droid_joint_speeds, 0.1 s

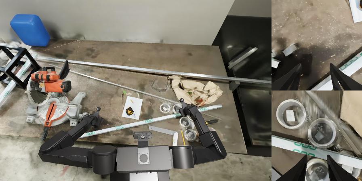R joints -13 50 17 -94 -51 11 68, 422 -361 106, 38 16 -91, 43 -90 2, 37. L joints 31 -69 -62 107 68 10 -41, 373 333 96, 40 -21 -89, -43 -90 2, 53. Camera -134 36 1385, 52 -1 -86, -3 -100 -1

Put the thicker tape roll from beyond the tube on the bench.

[-0.17, -0.24, -0.05, 0.30, 0.21, -0.56, 0.03, 0.66, -0.35, -0.31, 0.07, -0.10, 0.35, 0.16, 0.47, 0.52]
